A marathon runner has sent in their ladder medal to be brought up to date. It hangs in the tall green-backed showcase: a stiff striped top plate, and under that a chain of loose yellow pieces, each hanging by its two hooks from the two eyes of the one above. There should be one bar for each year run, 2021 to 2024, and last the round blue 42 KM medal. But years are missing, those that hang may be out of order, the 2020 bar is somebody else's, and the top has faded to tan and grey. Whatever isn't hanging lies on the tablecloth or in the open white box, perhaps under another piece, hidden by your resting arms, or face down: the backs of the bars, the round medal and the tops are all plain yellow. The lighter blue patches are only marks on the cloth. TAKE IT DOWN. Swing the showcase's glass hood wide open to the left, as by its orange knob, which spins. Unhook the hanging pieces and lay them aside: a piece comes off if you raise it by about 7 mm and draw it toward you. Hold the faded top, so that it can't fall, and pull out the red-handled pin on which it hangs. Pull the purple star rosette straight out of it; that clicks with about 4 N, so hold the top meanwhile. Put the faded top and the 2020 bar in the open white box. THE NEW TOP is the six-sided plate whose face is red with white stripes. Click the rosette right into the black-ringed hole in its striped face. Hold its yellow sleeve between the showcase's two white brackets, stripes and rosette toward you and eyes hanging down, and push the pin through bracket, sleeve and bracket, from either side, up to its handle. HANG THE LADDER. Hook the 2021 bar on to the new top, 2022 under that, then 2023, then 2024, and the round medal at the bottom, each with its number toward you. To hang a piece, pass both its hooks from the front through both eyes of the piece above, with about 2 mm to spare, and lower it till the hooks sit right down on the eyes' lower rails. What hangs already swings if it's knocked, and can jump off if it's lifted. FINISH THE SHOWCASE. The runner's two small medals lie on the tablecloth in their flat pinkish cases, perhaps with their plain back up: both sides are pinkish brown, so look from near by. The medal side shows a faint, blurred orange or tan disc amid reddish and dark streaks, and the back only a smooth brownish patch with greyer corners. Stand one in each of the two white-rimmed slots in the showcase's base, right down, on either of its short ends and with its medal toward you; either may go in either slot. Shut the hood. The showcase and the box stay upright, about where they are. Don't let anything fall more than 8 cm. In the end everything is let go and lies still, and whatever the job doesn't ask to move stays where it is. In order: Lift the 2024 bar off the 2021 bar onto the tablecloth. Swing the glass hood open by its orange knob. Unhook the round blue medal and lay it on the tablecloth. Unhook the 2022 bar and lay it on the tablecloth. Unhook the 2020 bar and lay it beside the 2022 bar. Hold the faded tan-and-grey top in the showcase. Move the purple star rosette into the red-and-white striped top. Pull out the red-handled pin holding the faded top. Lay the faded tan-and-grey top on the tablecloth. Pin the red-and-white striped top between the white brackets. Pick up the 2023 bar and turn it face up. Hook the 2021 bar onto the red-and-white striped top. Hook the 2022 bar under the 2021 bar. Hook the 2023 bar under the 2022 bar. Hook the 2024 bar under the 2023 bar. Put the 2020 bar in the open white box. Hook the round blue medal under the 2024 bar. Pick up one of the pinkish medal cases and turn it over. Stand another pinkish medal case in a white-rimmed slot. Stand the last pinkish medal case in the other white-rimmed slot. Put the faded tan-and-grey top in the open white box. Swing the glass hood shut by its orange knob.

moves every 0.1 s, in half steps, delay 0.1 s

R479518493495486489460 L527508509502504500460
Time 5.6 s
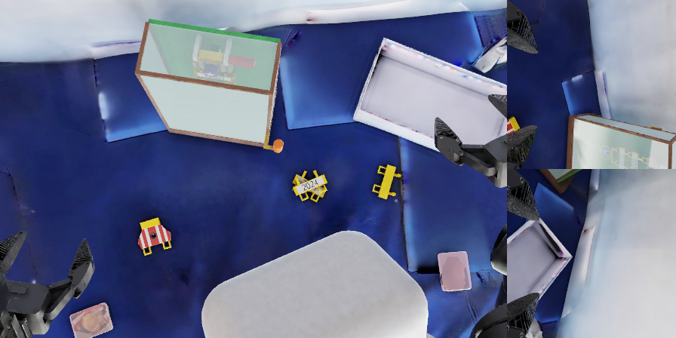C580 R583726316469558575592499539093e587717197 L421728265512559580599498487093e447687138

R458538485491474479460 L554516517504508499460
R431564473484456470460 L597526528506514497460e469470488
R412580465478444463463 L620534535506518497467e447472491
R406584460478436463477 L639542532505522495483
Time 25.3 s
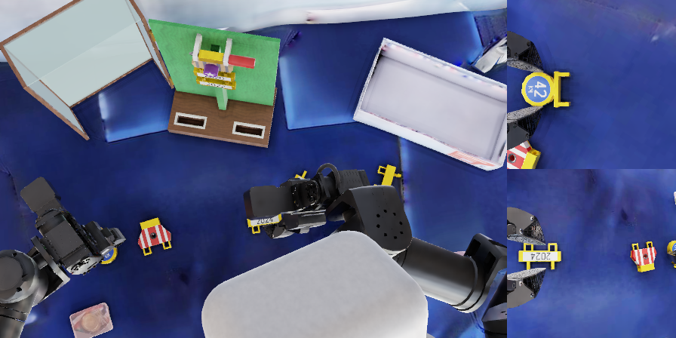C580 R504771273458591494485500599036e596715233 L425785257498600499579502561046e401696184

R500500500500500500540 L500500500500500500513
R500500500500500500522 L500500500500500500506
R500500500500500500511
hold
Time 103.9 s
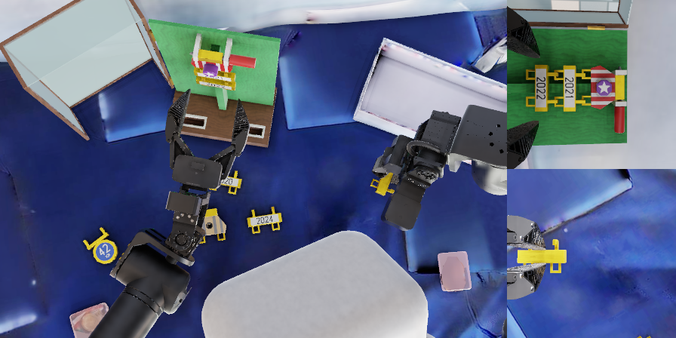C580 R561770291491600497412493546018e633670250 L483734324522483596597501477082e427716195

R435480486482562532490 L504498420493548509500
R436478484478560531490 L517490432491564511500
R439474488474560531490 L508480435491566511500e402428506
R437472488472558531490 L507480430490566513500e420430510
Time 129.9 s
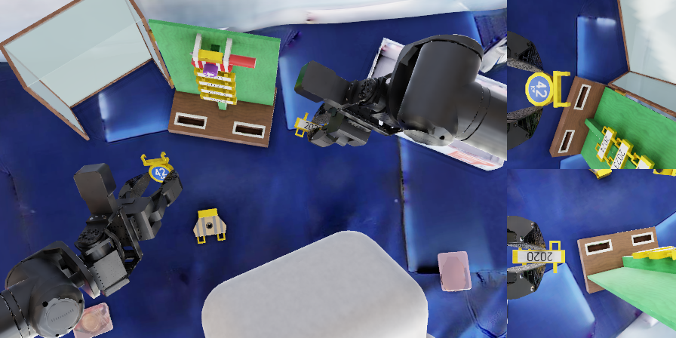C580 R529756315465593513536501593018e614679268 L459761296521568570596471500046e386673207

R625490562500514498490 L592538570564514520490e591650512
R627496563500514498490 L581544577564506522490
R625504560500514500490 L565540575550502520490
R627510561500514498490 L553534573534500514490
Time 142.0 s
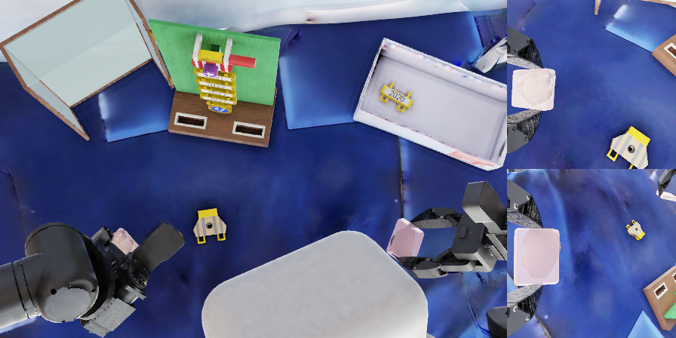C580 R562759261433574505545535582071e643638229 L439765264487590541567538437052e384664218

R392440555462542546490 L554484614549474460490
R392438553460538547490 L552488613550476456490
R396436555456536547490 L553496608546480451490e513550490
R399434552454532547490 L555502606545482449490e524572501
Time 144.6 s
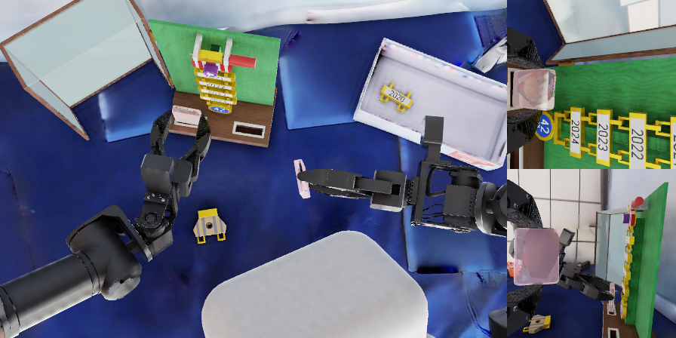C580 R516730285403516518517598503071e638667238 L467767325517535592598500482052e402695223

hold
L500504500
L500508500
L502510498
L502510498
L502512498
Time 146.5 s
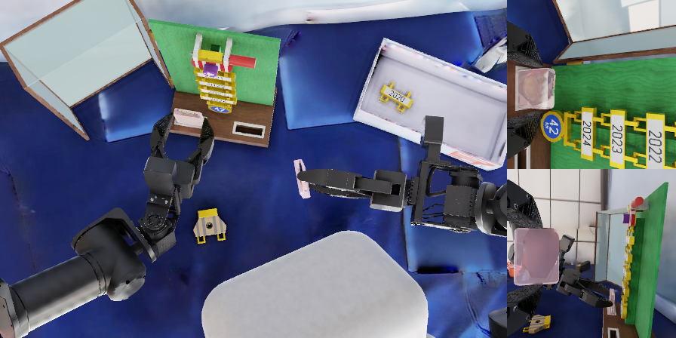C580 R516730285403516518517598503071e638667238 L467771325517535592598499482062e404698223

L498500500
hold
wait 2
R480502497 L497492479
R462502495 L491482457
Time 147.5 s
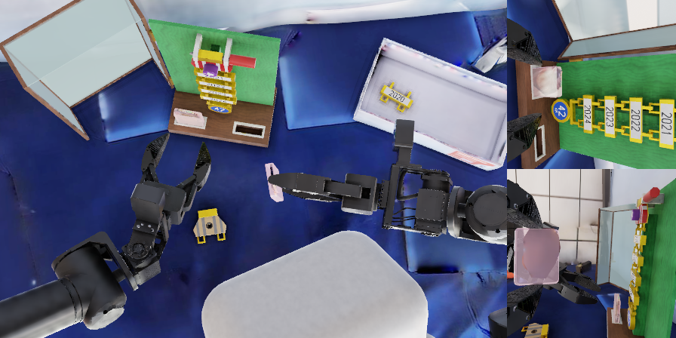C580 R503730283403517517518598503071e634676240 L469763309530534589595498469065e395688215

R478500499 L534416452502568496500e452418462
R494498499 L533414448505568495500e464432463
L523414442509566495500
L522408438511566493500
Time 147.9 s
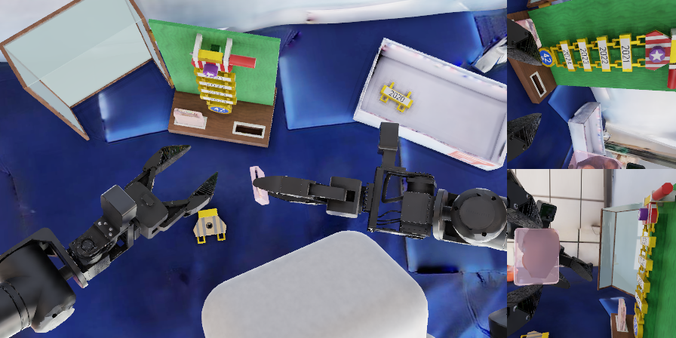C580 R498730282403516517517599503071e632680241 L479746296572531562567495426065e385674209

L514408437511564489500
L510410439514562488500
L502434456511546491500
L500450470507532493500
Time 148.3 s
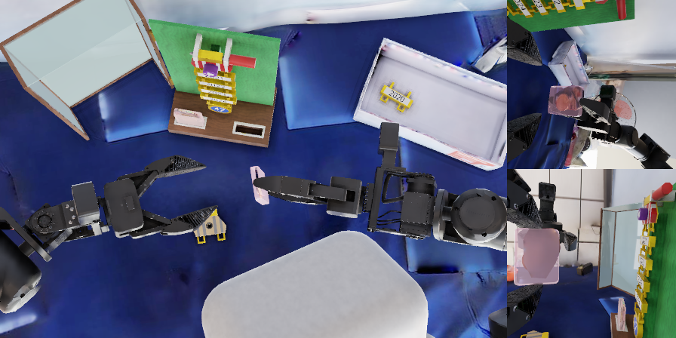C580 R498730282403516517517598503071e632680241 L483728281595520524525498403065e383667208

L498476486504516497500
L498492502
hold
hold
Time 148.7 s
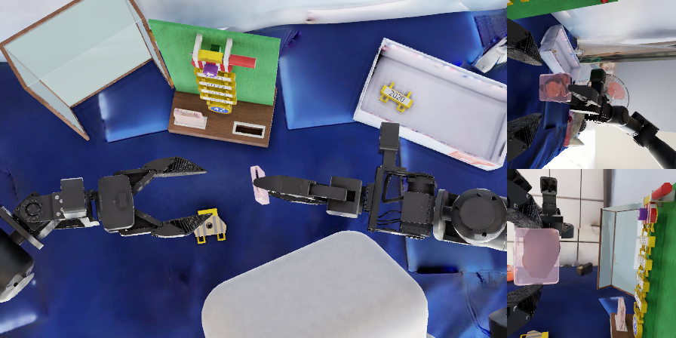C580 R498730282403516517517598503071e632679241 L483723278597517515515500401065e383667209

hold
L532506504498502498507
L563512510499502496507
L583514511499502494506
L586516509499504494500
L568514505
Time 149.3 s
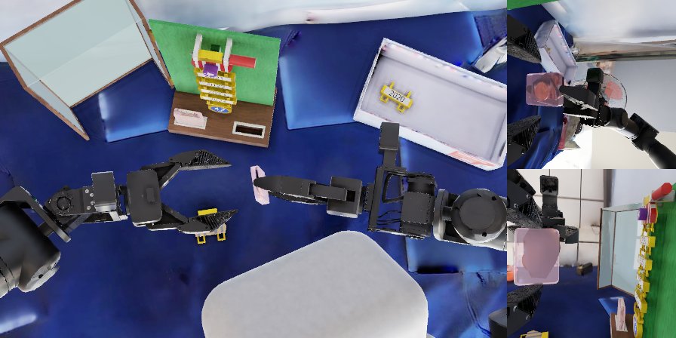C580 R498730282403516517517598503071e632679241 L495725281598515514514500401071e386673214

L548510504
L522506501
L508502499e503508494
Le501506492
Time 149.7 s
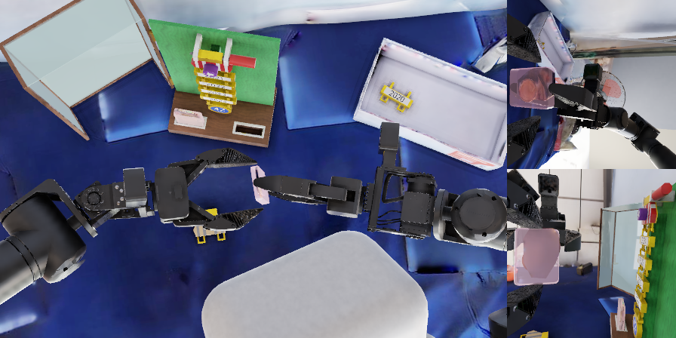C580 R498730282403516517517598503071e632679241 L503727282598514513513499401071e389677219

hold
hold
hold
hold
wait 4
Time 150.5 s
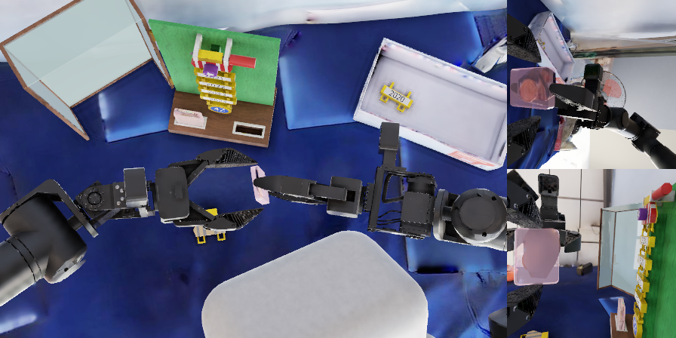C580 R498730282403516517517598503071e632679241 L503727282598514513513499401071e389678218

L500500500500500500470
L500500500500500500470
L500500500500500500476
L500500498500500500490
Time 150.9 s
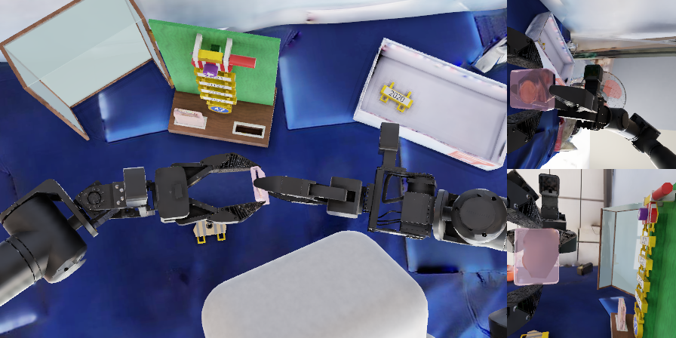C580 R498730282403516517517598503071e632679241 L503727282598514513513499401052e389678218

L500500498500500500490
L500500498500500500490
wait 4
R500500502498500500514
R500500502498500500513
R500500500500500500510
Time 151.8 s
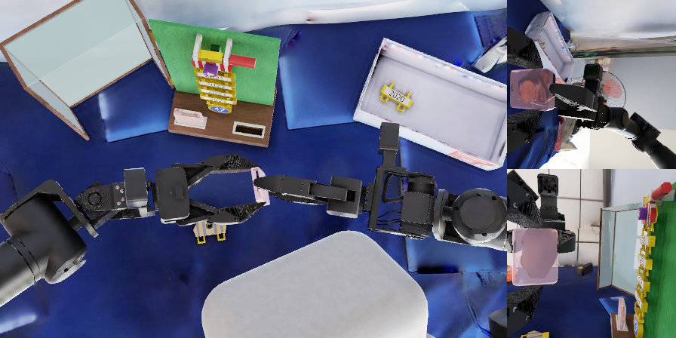C580 R498730282403516518517599502075e632679241 L504727281598514513513499401052e389678218

R499502496 L498500504
L498498504
L498500504
L498500504
R525498495 L475502507500494502490
R548492490 L455504508498488504490
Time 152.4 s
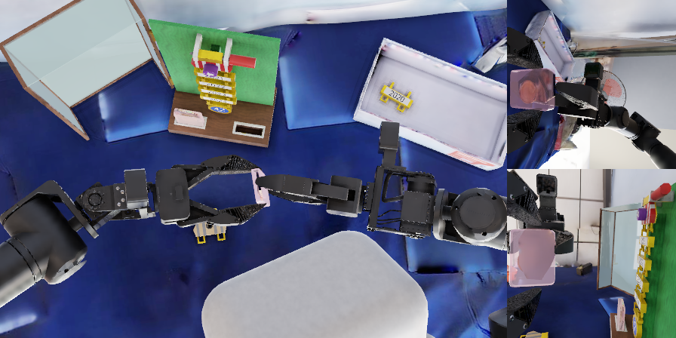C580 R499730282403516517517599502082e633678241 L503727281598514513513499401052e389678217

R582494486505498495500 L473536535493462509490
R603492483511496489500 L503562559490440513490
R577516496530488472500 L516574550488434513490
R538534501545480459500 L516574550489432511490
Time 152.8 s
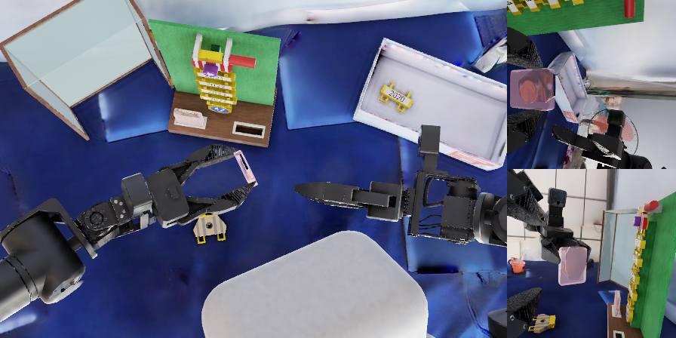C580 R515730279404522516524597510082e639665237 L497736293586523545547498412052e388678213

R519530508551474460500 L511572544489432507490e541578491
R519532512549472460500 L507568541491430505490e560594491
R520532515547468460500 L499564538496428503490
R521530513547466460500 L496562534498430504490
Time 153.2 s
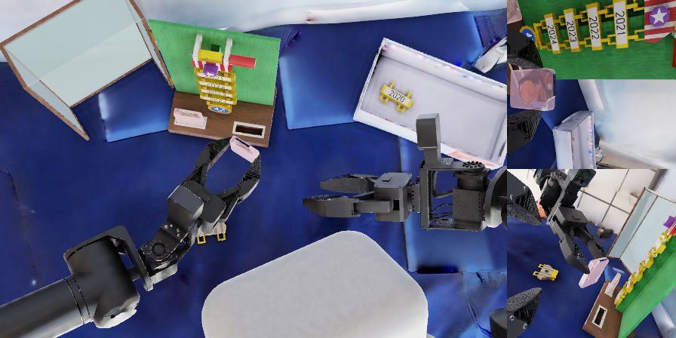C580 R521739280412547509545575548082e640660238 L496751305549531582586498449052e397693213

R520526515547462464500 L503560541498450502490
R521524511543458465500 L513552556500468500490e588568507
R524524515539454465500 L508536564502482500490e565544510
R524522515537452464500 L511528554
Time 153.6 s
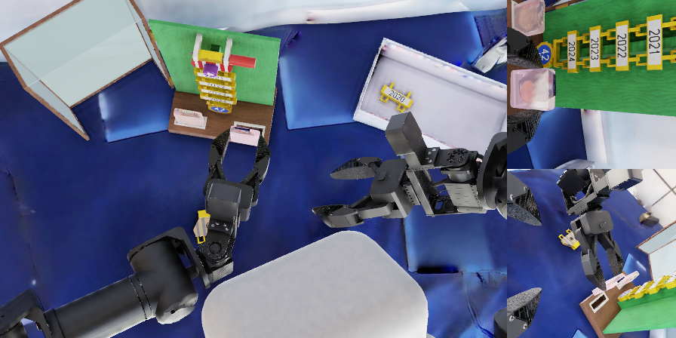C580 R527747281427569503542541581082e639662241 L496762314519532593598500480052e414708214

R524518517537450466500 L504514533
R523518511532446468500e478536529 L502500514
R525518509526444469500e474536531 L504498502
R523516507522446473500
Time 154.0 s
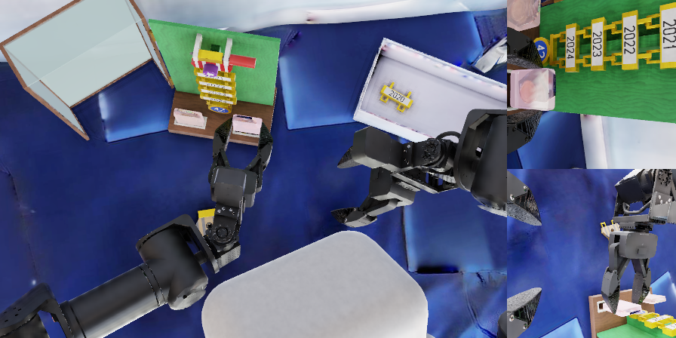C580 R534753283448585497513511598082e635667248 L496765320517532593598500482052e418711216

R520512505517458478500
R514510500510468483500
R506506499505484493500
hold
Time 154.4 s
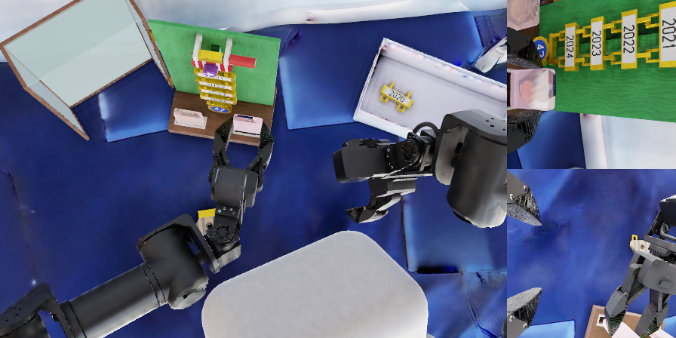C580 R538756284462592494486500599082e631670253 L497764320517532593598500482052e419711216

hold
hold
L500504500
L500510500
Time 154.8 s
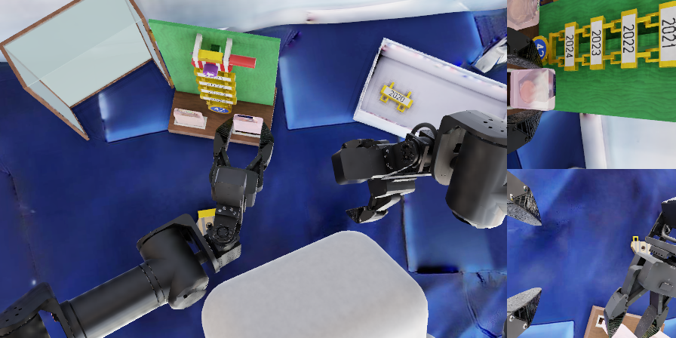C580 R538756284462592494486500599082e631670253 L497764320517532593598500482052e419711216

L500508500
L502510500
L502510500
L502510498500498500490
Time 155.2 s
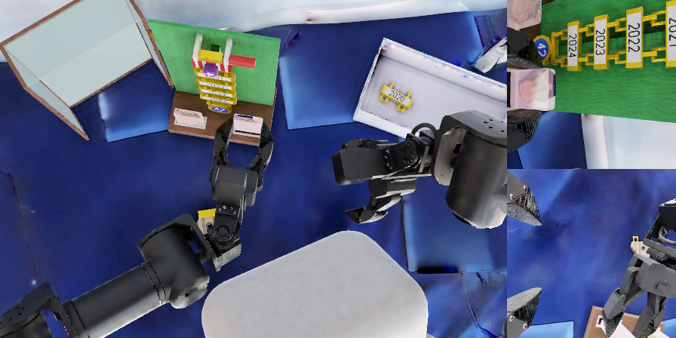C580 R538756284462592494486500599082e631670253 L497766321517532593598500482052e420711217

L500506498
hold
hold
hold
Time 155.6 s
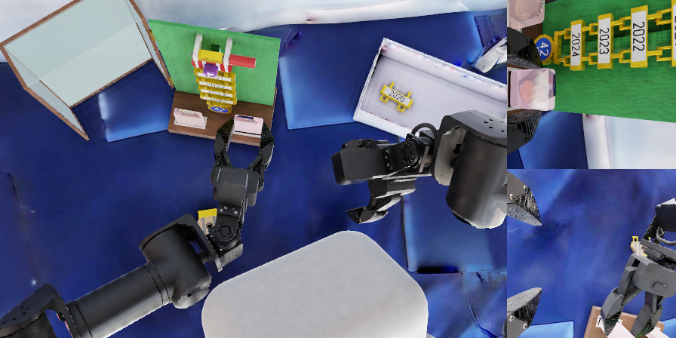C580 R538756284462592494486500599082e631670253 L497767321517532593598500483052e421712216

hold
L500504498
L500508498
L500510498
L500510498
L502512498
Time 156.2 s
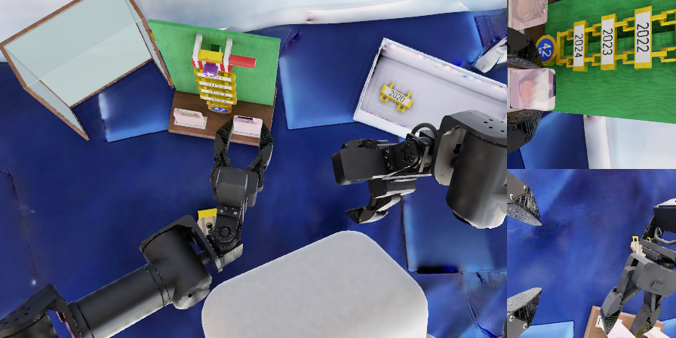C580 R538756284462592494486500599082e631670253 L496768320516531594599500483052e421712216

L502512498
L500510498
L500510500
L498512500
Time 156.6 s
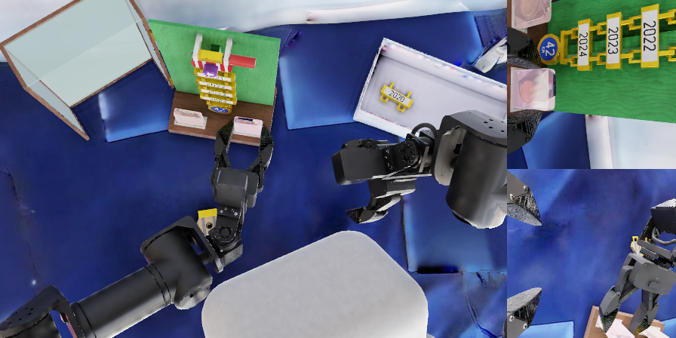C580 R538756284462592494486500599082e631670253 L497770320517531594598500483052e422713216

L498510498
L498506498
hold
hold
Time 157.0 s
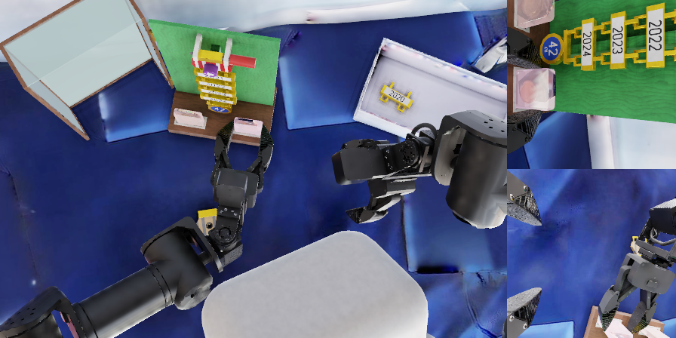C580 R538756284462592494486500599082e631670253 L497771320517531593598499483052e423713216

hold
R500500500500500500482 L500502500498500500514
R500500500500500500482 L500502500498500500514
R500500500500500500486 L500500500500500500512
R500500500500500500494 L500498502500500500506
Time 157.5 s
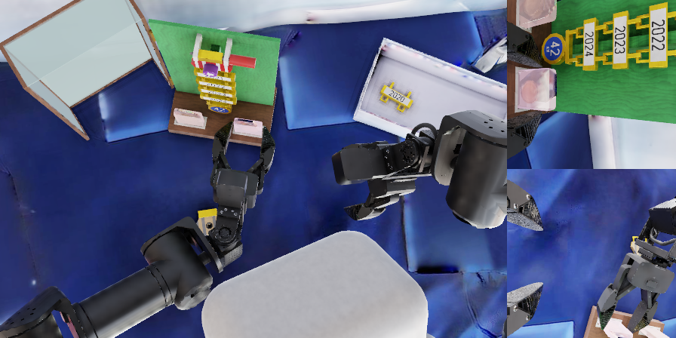C580 R538756284462592494486500599068e631670253 L497772320517532593598499483061e423713216

hold
hold
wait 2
R474506495 L495492477
R451512492 L492484453
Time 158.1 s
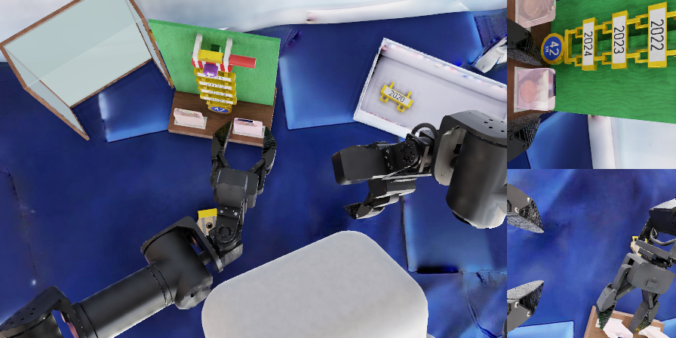C580 R538756284463593495486500599065e630671254 L496771320516532593599499483065e421712215

R412520481 L474476420498504502500
R392528478 L456468402496506501500
R377530472 L418466413492510503500
R379532472 L396466430487514504500e390404442
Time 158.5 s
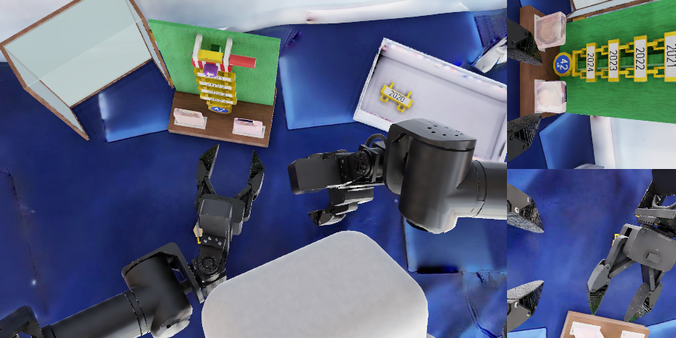C580 R520760281462593495486499599065e616683262 L489765305519534592598500480065e409705208

R380532473 L375462454489516507500e396384446
R380532473 L374460462489516507500
R384532473 L368458477491514509500
R386532473 L371458486491516507500
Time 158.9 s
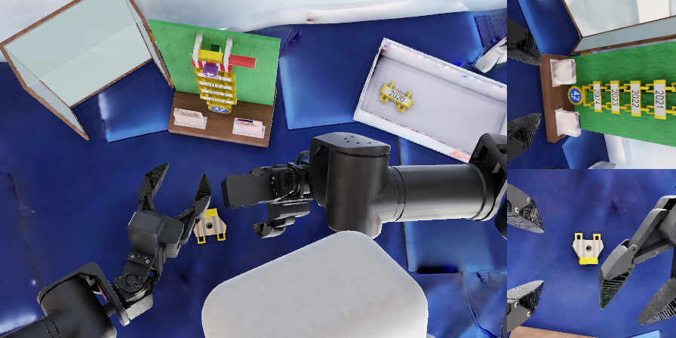C580 R495767276462592495486500599065e593697268 L465758295528543586595501469065e389682199

R414526481 L367458499491516507500
R440518484 L364458509491516509500
R474512495 L364460523493514509500
R494506497 L365460531493514507500
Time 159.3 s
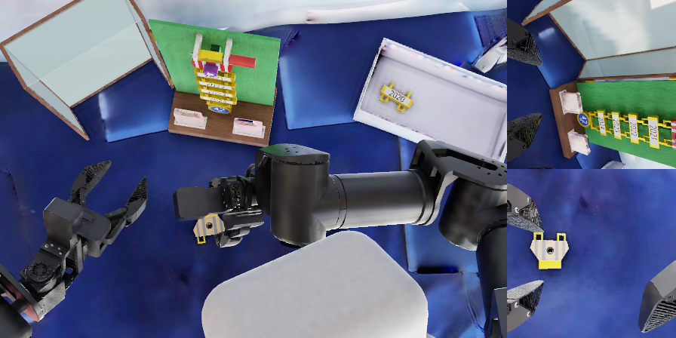C580 R479771272462592494485500599065e577702268 L440750294537550578590500456065e381657196

R502504502 L368460542493514507500
L364460551495514509500
L370462558495512507500
L371462564495510505500e500512518
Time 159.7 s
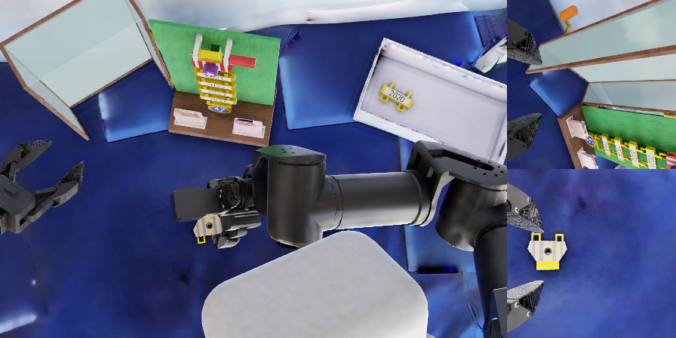C580 R478771272462592494485500599065e576702268 L414743302545557569584500446065e380647196

L380462571495512505500
L384464576495512505500
L420484587500506502500
L456504595502502500500
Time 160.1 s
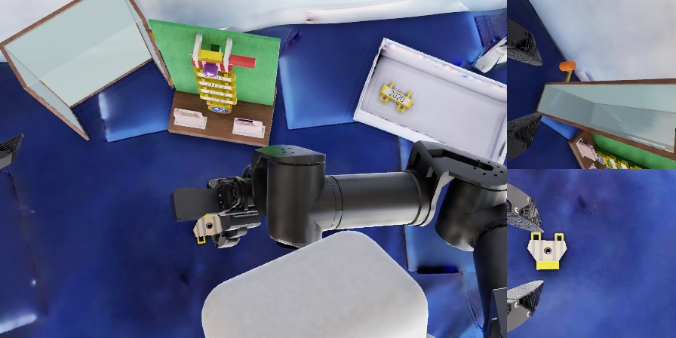C580 R478771272462592494485500599065e576702268 L391738314549563561578500437065e381655201

Re498490512 L503526573
Re498488512 L525526558e523566539
R501498506 L521520527e514538518
L511506509
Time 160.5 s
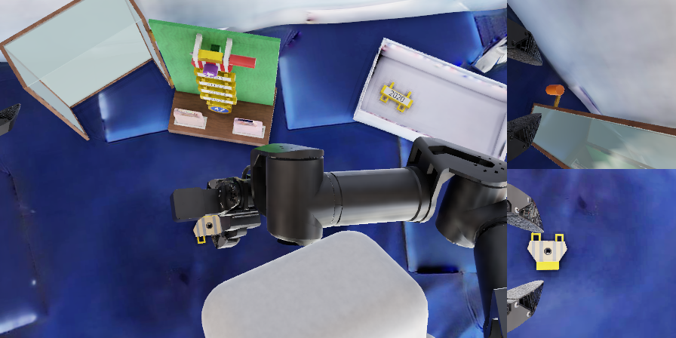C580 R478771273462593495485500599065e576701269 L391742327549562561577501436065e384670210

hold
hold
hold
hold
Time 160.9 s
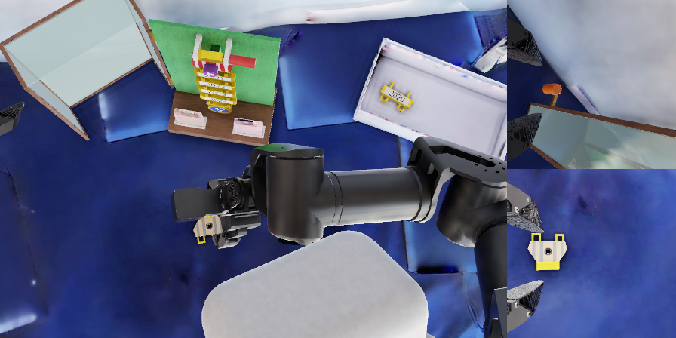C580 R478771272462592494486500599065e576701269 L391743327550562561577500437065e385672211

hold
hold
hold
R492526497 L511512511500500500468
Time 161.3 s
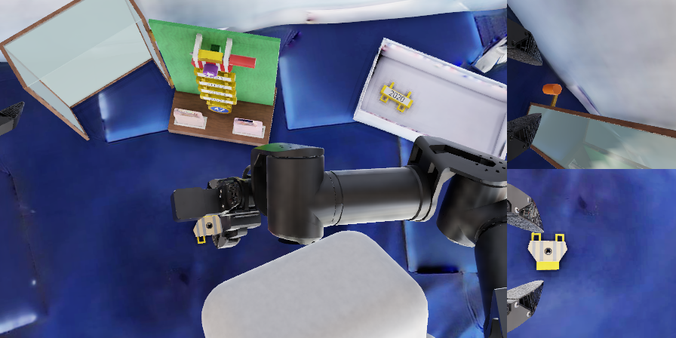C580 R478771272462592494485500599065e576701269 L391743328550562561577500437065e385672211

R484552496 L523526523500500500467
R491560493 L531530526500500498474
R497554494500500498500 L529530526500500498490
R501540496 L519524523
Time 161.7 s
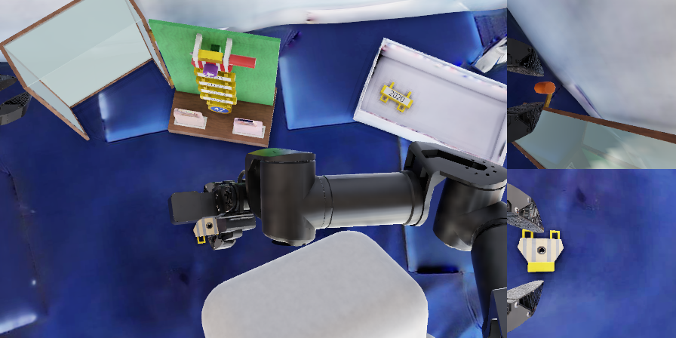C580 R476780272462592495485500599065e575703267 L395747332550562561577500437034e387676215

R501528494 L518522520
R498514498 L509512511
R500504498 L504504502
R498500498
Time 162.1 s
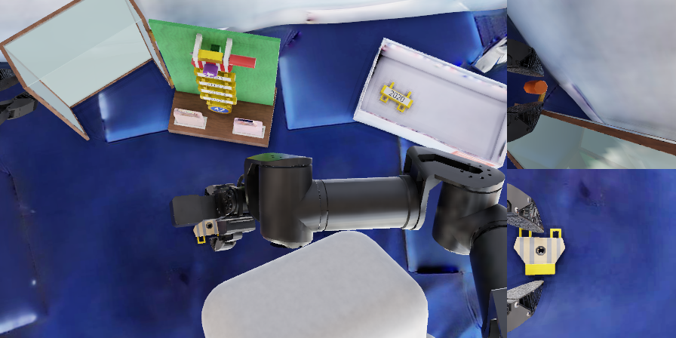C580 R476785272462593495485500599065e574704266 L398750335550561561577500437034e390680218

hold
R500500500500500500473 L498502500500500500481
R500500500500500500473 L496502501500500500481
R498470500500500500479 L499500496500500500486
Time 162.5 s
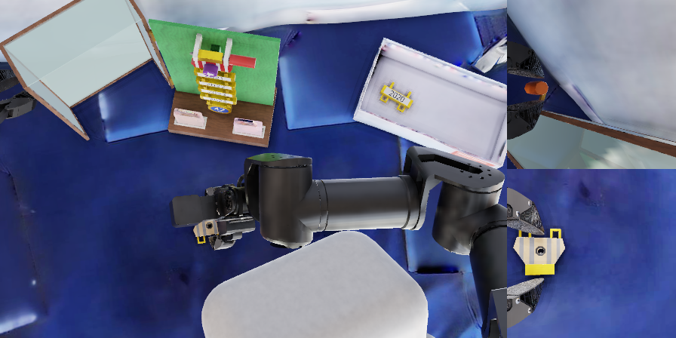C580 R476785272462593495485500599055e574704266 L398751335550561561578500437025e389679218

R498442500500500500489 L503500490500500500494
R522410517502504502489 L507500473500498500500
R554400533502508500489 L509500461500496500500
R582410551502512500490 L515500443498494500500
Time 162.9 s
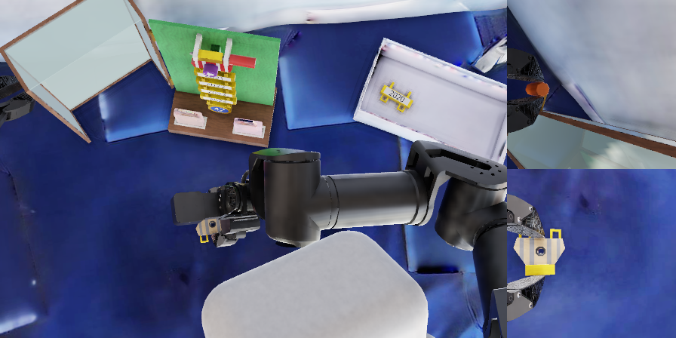C580 R481773273464593495487500599050e578702268 L398751332548561562579500439018e388677214

R592418554502512502490 L519500432498494500506
R606432558502514500490 L528500421500494502500
R605434560502516500490 L535500418500492502500
R611442562500516500490 L543500417
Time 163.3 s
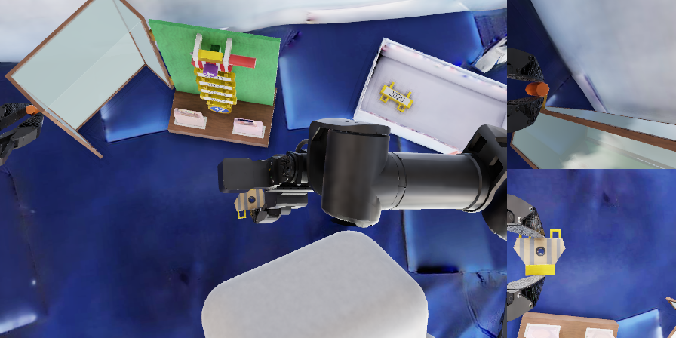C580 R500758282463593498496500600050e594694269 L401751319543561566583500445018e383666203

R612446569502516500490 L547500419498500500500
R617454565502516500490 L554500424
R617460561502516500490 L558500427498500500500
R623470564502516498490 L563500431
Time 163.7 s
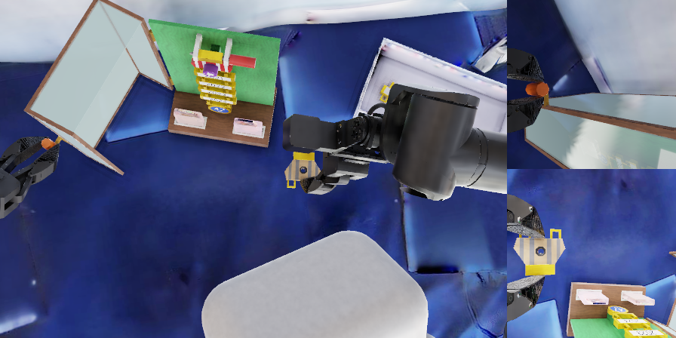C580 R524748294463593502507500600050e615681265 L410751304541562567585501447019e380650199

R623478562502516498490 L569500434500500498500
R627490565502518498490 L574500439
R627498563500518498490 L580500442e502472514
R630508559498518498490 L585500448e500482514
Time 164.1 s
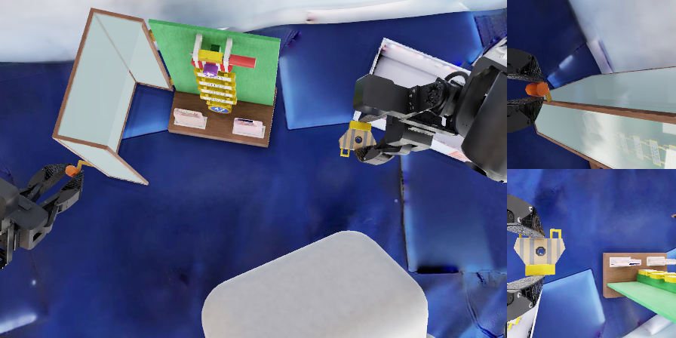C580 R548744307463593507518499598050e631667255 L421751292539562568586502449019e380642199

R627514561500518500490 L587500453
R628526559500518500490 L586498460
R628534555498518498490 L585498464
R625544550498518498490 L590498471
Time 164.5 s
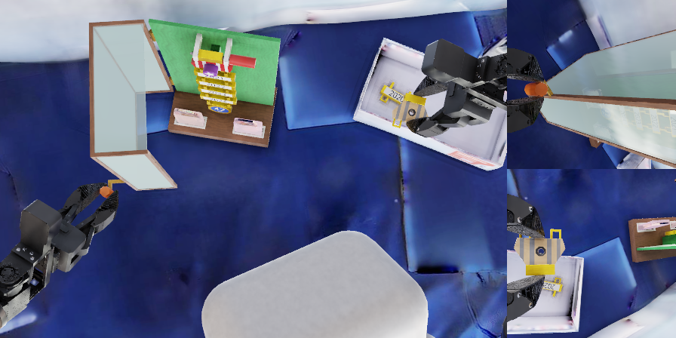C580 R573747320464593512529499596050e637660247 L437751284540562567585501448019e380642200

R620548552498516500490 L592498477
R594566536498512500490e492534501 L591498485
R563582526498510500490e485550506 L588498491
R524594505498504502490 L589498499
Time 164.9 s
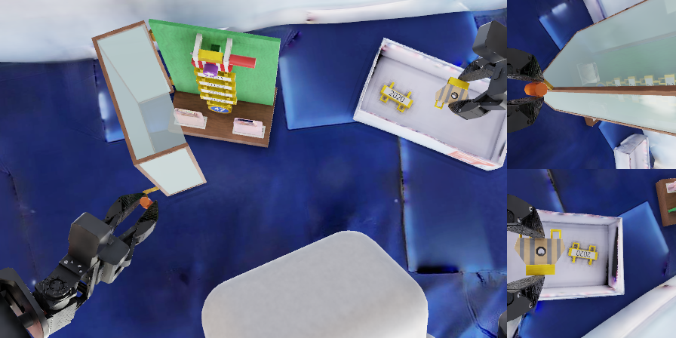C580 R594759330466593515538499593050e637662246 L455751280541562567585501448019e380650198

R510596499 L588498503
R501592494 L585498511
R501586494 L585498515
R502558498 L584498523500502498500
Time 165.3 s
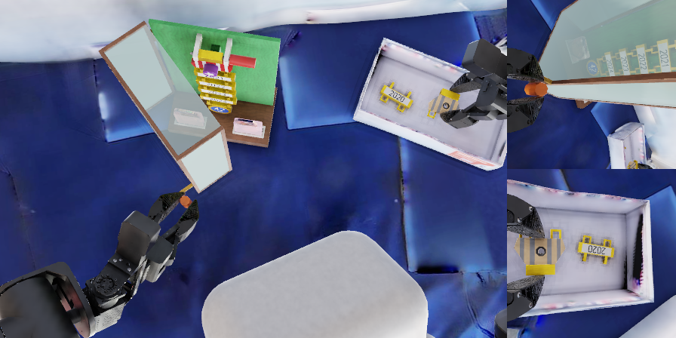C580 R596777330465593515539499592050e633672248 L472751281541562567585501447018e384669195

R502536498 L585498527
R502514502 L582498535500504498500e563612510
R500504500 L580498538e570604521
L575498544500504498500
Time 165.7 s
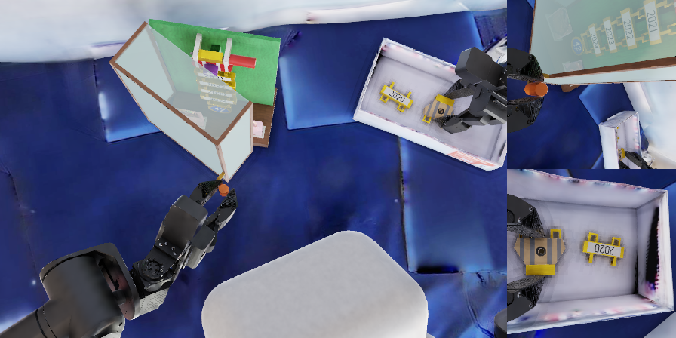C580 R596784330466593515539500592050e631677249 L489751286543562566584501445018e395690196

L573498548
L566498551500504500500
L560498552
L548498548500502498500
